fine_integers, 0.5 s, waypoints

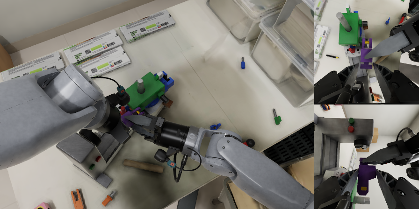R 395 -43 173, 74 67 -1, -1 2 100, 40. L 395 -11 170, 8 -27 -96, -97 -25 -1, 37. Camera 117 23 809, 41 -21 -89, -47 -89 0
39505,-4295,17333,7441,17345,17023,3999,39518,-1128,16960,23316,-18109,3504,3739

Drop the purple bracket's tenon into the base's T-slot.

39504,-4295,17331,7446,17346,17015,0,39283,-339,19795,23310,-18105,3517,3907
